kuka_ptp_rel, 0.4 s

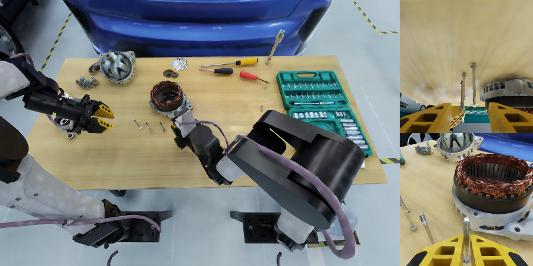R joints 47 116 32 69 7 2, 322 90 67, 74 62 -25, 64 -77 -1, 4. L joints 31 115 84 -77 35 -62, 312 310 89, 8 -62 -78, 99 15 -2, 31. Camera 59 5 557, 41 0 -91, 1 -100 0

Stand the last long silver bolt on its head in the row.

R: PTP_REL {A1 -0.07, A2 0.42, A3 0.04, A4 0.39, A5 -0.05, A6 0.01}
R: GRIP(0.0)
L: GRIP(31.3)
